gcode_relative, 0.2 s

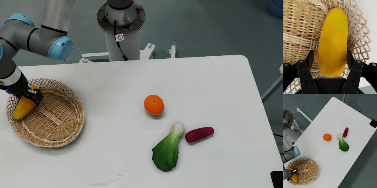R 574 -111 38, 0 0 -100, 8 -100 0, 69. Camera 809 438 887, -44 -18 -88, -39 92 1

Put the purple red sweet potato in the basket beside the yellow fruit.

G91 G1 X0.8 Y0.5 Z1.0 A0.0 B-0.1 C0.0 S68.9
